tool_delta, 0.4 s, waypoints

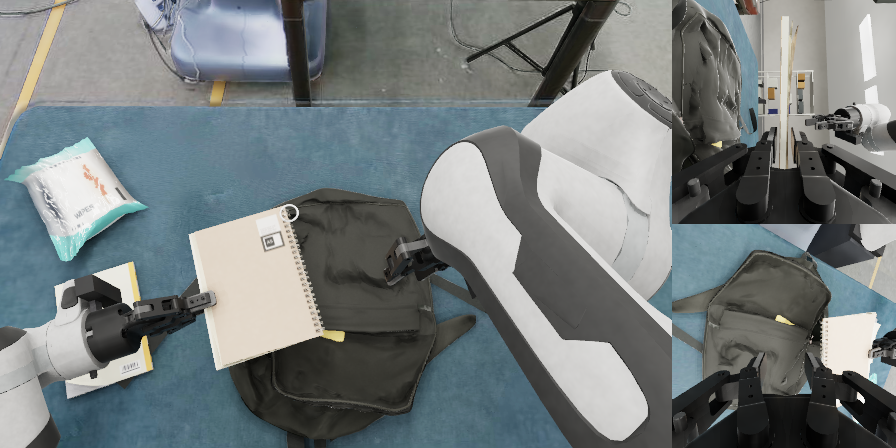R 87 576 178, -42 90 -12, -87 -44 -24, 40. L -201 672 161, 95 -1 32, 0 -100 -2, 15. Camera 847, -1 92 39, 100 1 0

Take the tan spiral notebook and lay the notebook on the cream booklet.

R521474485503500500499 L532497350519498497485
